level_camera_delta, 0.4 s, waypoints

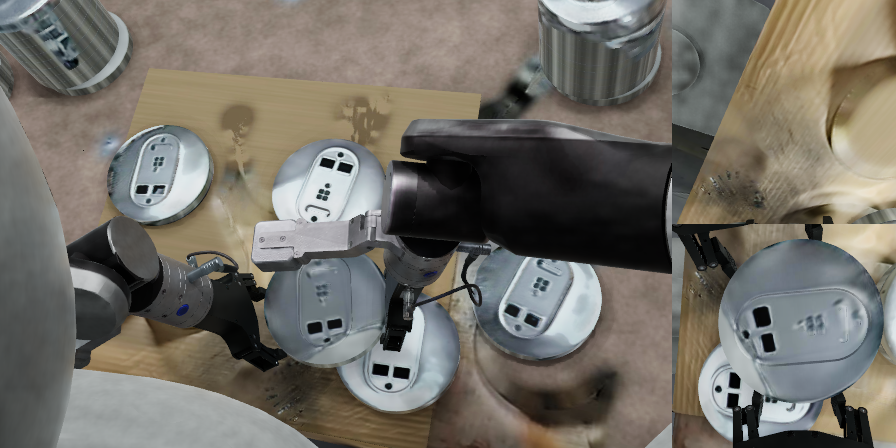R -88 821 284, -26 96 2, 7 0 100, 66. L -225 815 268, 28 95 10, -30 -1 95, 65. Camera 869, -16 89 42, 98 18 0

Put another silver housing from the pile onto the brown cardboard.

R412507482501517504496 L427513505500520500494
